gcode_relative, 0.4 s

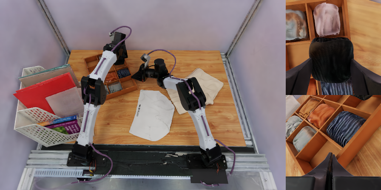R 492 88 66, 25 95 -17, 84 -30 -46, 0. L 616 189 113, 70 20 -68, 26 -96 -1, 58. Camera -173 6 958, 51 2 -86, 2 -100 -1

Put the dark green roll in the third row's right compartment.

T2 G91 G1 X-0.8 Y0.1 Z-25.7 A-0.5 B2.5 C0.2 S48.3
